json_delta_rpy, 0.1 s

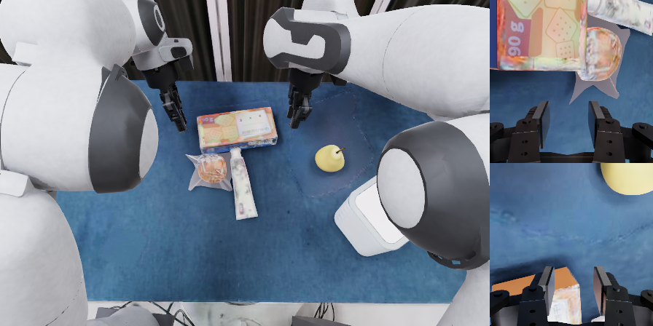R 545 -70 99, -35 8 -93, -93 -18 34, 32. L 506 210 97, -49 -30 -82, -80 -23 56, 32. Camera 110 11 853, 37 4 -93, 10 -100 0

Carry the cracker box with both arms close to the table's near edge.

{"right": {"position": {"x": 2.0, "y": 1.8, "z": -1.3}, "rotation": {"roll": 0.1, "pitch": 0.1, "yaw": 0.2}}, "left": {"grip": 0.37}}
